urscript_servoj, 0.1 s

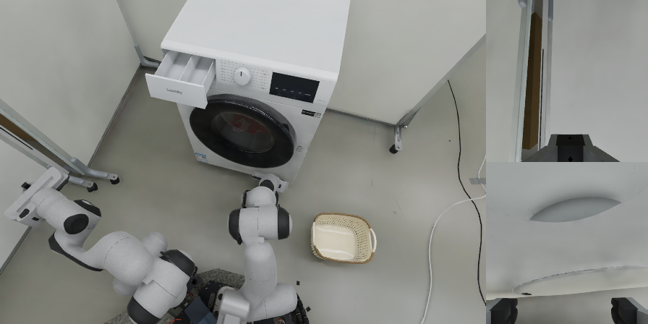R joints 26 34 -15 -130 7 195 58, 611 -165 99, 55 -3 -84, -7 -100 -1, 73. L joints 76 -51 -6 -161 -14 192 -127, 121 647 615, 25 96 -14, -97 25 0, 0. Camera 12 -168 1444, 44 12 -89, 27 -96 0
servoj([0.4489, 0.5951, -0.2684, -2.2726, 0.1211, 3.4072, 1.0037]) # right
rq_move(16) # right
servoj([1.3190, -0.8877, -0.1053, -2.8064, -0.2411, 3.3589, -2.2122]) # left
rq_move(255) # left

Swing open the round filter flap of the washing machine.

servoj([0.4560, 0.5582, -0.2818, -2.3521, 0.1216, 3.4563, 0.9947]) # right
rq_move(12) # right
